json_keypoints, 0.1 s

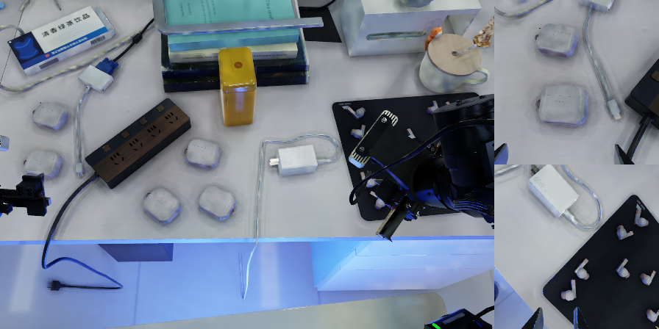R 235 -237 164, 48 16 -86, 69 -67 26, 21. L 319 310 91, 73 -12 -67, -17 -99 -1, 73. Camera 21 -2 688, 43 -7 -90, -11 -99 3
{"right": {"points": [177.3, -256.1, 267.9, 220.3, -222.9, 158.9, 248.8, -250.5, 169.5]}, "left": {"points": [231.5, 324.5, 171.6, 311.6, 264.5, 90.8, 327.2, 355.9, 91.5]}}

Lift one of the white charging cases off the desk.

{"right": {"points": [196.1, -231.3, 282.9, 209.5, -204.8, 164.9, 244.9, -222.0, 171.8]}, "left": {"points": [253.6, 333.2, 155.4, 329.8, 270.4, 73.0, 347.7, 361.2, 72.3]}}
